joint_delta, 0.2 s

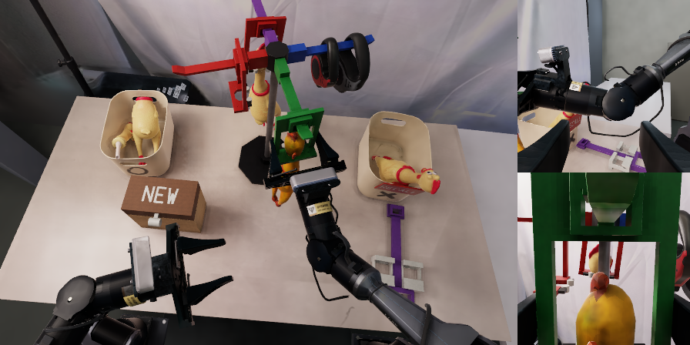R joints 43 88 -50 34 -49 -29, 386 -47 379, 93 33 19, 33 -94 3, 88. L joints -18 45 -30 78 -56 -77, 139 69 386, 33 -94 8, -94 -33 -1, 54. Camera 53 10 902, 44 2 -90, 9 -100 2

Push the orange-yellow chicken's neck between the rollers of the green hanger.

R501509496507486497459 L500500500500500500501
